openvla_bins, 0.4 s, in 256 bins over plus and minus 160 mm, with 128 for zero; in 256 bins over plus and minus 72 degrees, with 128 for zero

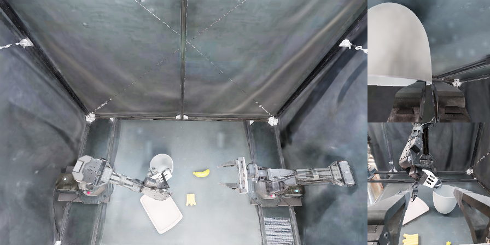R 159 228 939, -100 -2 -1, 2 -90 43, 63. L -170 246 1127, -34 -29 89, -87 46 -18, 5. Camera 1250, 2 -45 -89

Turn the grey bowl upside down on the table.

128 128 128 128 128 128 255 152 103 110 107 175 102 2
